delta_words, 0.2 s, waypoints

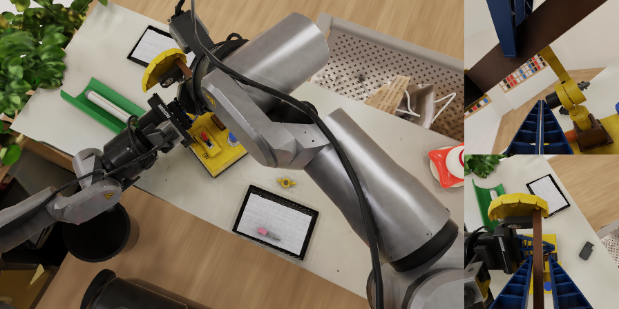R -50 554 288, -31 86 41, 79 -1 61, 22. L -51 636 319, 78 -18 60, 60 50 -63, 1. Camera 758, 0 96 29, 100 0 0

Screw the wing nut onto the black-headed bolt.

R right 1 up 1 near 1 tipaway 0 open 1 L tipaway 0 open 1
